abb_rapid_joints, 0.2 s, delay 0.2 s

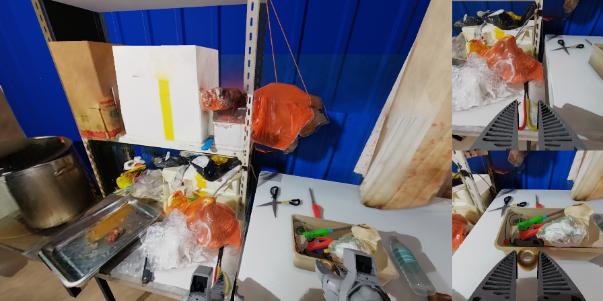R joints -103 -11 6 -162 35 -52 -37, 370 -292 118, 76 -20 -61, -25 -97 0, 42. L joints 99 3 29 -146 12 44 12, 377 47 70, 80 -14 -58, -17 -99 0, 37. Base. Camera 43 22 662, 90 -3 -44, -2 -100 1
T_ROB_R: MoveAbsJ [-102.8,-10.5,5.5,-161.9,34.6,-52.0,-37.5], vmax, fine, tool0;
T_ROB_R: g_MoveTo 41.5;
T_ROB_L: MoveAbsJ [99.0,3.3,28.6,-146.2,12.3,44.1,11.9], vmax, fine, tool0;
T_ROB_L: g_MoveTo 37.3;
Set_base [0.0,0.0,0.0];

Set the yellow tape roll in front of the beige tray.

T_ROB_R: MoveAbsJ [-107.0,-12.2,4.0,-159.0,31.4,-44.8,-35.3], vmax, fine, tool0;
T_ROB_R: g_MoveTo 36.3;
T_ROB_L: g_MoveTo 37.9;
Set_base [-0.1,0.0,0.0];
